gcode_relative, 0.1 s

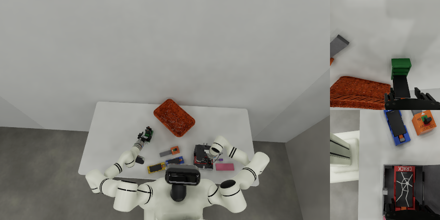R 256 -228 67, 0 0 -100, 100 -8 0, 49. L 434 203 88, 74 -21 -64, 28 96 1, 53. Camera -90 48 1405, 48 1 -87, 0 -100 -1

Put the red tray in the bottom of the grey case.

T1 G91 G1 X0.1 Y-0.4 Z-2.2 A0.0 B0.0 C0.0 S38.2
T2 G91 G1 X0.0 Y0.0 Z0.0 A0.0 B0.0 C0.0 S53.9
